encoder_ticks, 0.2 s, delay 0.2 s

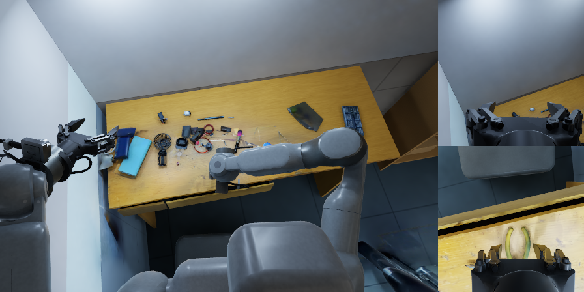R joints 39 74 -92 103 -6 -5 -62, 426 14 16, 21 -2 -98, 7 100 -1, 57. L joints 33 75 -8 -115 -135 27 33, 412 328 534, 79 -22 -58, -27 -96 -1, 89. Camera 40 56 1222, 40 -3 -92, -5 -100 1
2495,2890,1007,3216,1981,1991,1338,57,2422,2906,1963,745,514,2355,2427,89

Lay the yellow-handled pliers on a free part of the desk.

2504,2887,1013,3220,1988,1992,1331,29,2422,2906,1963,745,514,2355,2427,89
